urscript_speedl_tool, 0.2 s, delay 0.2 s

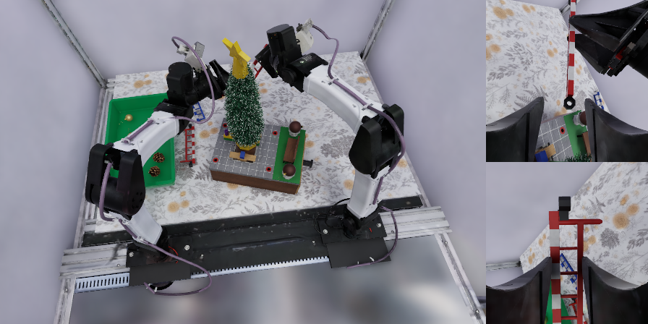R 54 614 685, -12 46 88, 65 70 -29, 35. L -38 622 596, 69 14 71, 56 -72 -40, 47. Camera 881, -2 89 46, 100 2 0

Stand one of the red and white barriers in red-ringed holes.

speedl(in_tool([-0.002, 0.001, 0.002, 0.00, 0.00, 0.00]), a=5) # right
rq_move(255) # right
speedl(in_tool([0.017, 0.022, 0.079, 0.00, 0.06, 0.07]), a=5) # left
rq_move(114) # left
